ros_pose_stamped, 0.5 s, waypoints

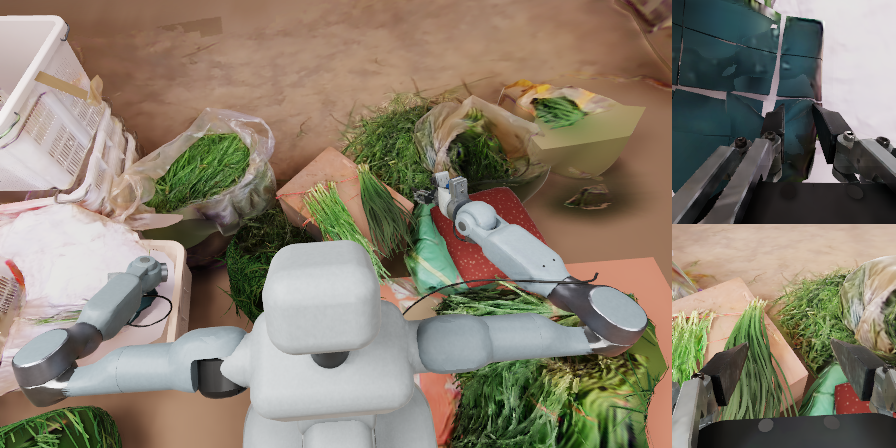R 549 -333 500, 79 21 -57, 25 -97 -1, 74. L 360 671 279, 21 52 -83, 95 8 29, 24. Camera -141 -15 1505, 49 -2 -87, -8 -100 -2
right_pose: {position: {x: 0.5485, y: -0.3331, z: 0.4998}, orientation: {x: -0.879, y: -0.111, z: -0.459, w: 0.062}}
right_gripper: {position: 0.0739}
left_pose: {position: {x: 0.3600, y: 0.6714, z: 0.2787}, orientation: {x: -0.620, y: -0.729, z: -0.276, w: 0.092}}
left_gripper: {position: 0.0243}

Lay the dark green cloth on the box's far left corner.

right_pose: {position: {x: 0.5484, y: -0.3333, z: 0.4997}, orientation: {x: -0.879, y: -0.111, z: -0.459, w: 0.062}}
right_gripper: {position: 0.0751}
left_pose: {position: {x: 0.3502, y: 0.6655, z: 0.2779}, orientation: {x: -0.605, y: -0.718, z: -0.340, w: 0.044}}
left_gripper: {position: 0.0000}
